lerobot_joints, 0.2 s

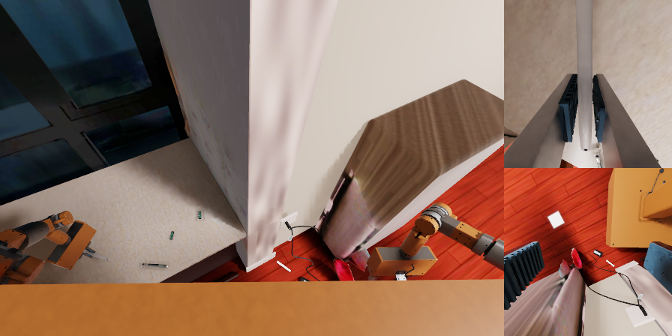R joints 126 -41 -152 -90 65 86 -146, 225 -432 252, -24 0 -97, -2 100 0, 88. L joints -114 -66 115 -14 -51 39 -48, 371 685 85, 2 2 -100, 97 -26 1, 12. Torso joints 410. Base. Camera 60 1 1101, 59 0 -81, -1 -100 -1
{"right_j1.pos": 126.0, "right_j2.pos": -40.7, "right_j3.pos": -152.4, "right_j4.pos": -89.7, "right_j5.pos": 65.0, "right_j6.pos": 85.6, "right_j7.pos": -145.7, "right_grip.pos": 100, "left_j1.pos": -113.9, "left_j2.pos": -66.2, "left_j3.pos": 115.5, "left_j4.pos": -13.8, "left_j5.pos": -50.9, "left_j6.pos": 38.9, "left_j7.pos": -48.1, "left_grip.pos": 14, "t1.pos": 410.0, "forward.pos": 0.0, "left.pos": 0.0, "turn_left.pos": 0.0}

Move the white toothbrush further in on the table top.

{"right_j1.pos": 126.5, "right_j2.pos": -40.0, "right_j3.pos": -151.9, "right_j4.pos": -91.3, "right_j5.pos": 65.6, "right_j6.pos": 86.8, "right_j7.pos": -145.1, "right_grip.pos": 100, "left_j1.pos": -115.2, "left_j2.pos": -65.2, "left_j3.pos": 116.3, "left_j4.pos": -13.7, "left_j5.pos": -52.9, "left_j6.pos": 41.8, "left_j7.pos": -46.7, "left_grip.pos": 0, "t1.pos": 392.1, "forward.pos": 0.0, "left.pos": 0.0, "turn_left.pos": -0.1}
